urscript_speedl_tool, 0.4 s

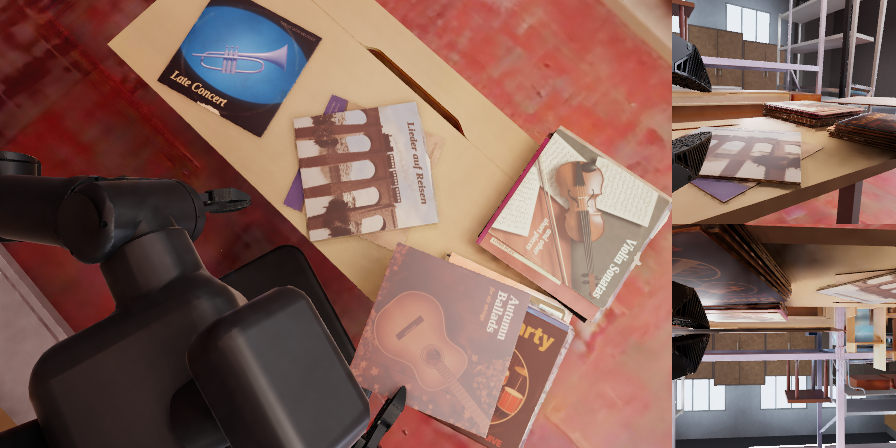R 141 1104 -180, 59 3 81, 1 -100 3, 4. L -195 1098 232, 98 14 13, -13 99 -7, 38. Camera 1232, 0 99 16, 100 0 0

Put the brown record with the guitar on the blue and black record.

speedl(in_tool([0.213, 0.017, 0.107, -0.02, 0.26, -0.01]), a=5) # right
rq_move(255) # right
speedl(in_tool([0.158, -0.015, 0.140, 0.19, 0.47, 0.13]), a=5) # left
rq_move(151) # left
